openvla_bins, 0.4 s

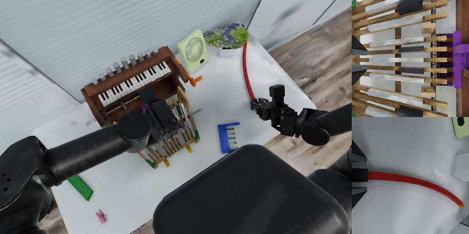R 374 -67 888, -19 -41 89, 95 -30 6, 36. L -35 64 719, 0 31 95, 85 -49 16, 15. Camera 848, 0 -31 -95

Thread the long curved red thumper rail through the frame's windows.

129 128 128 128 129 129 0 128 128 128 128 128 128 33
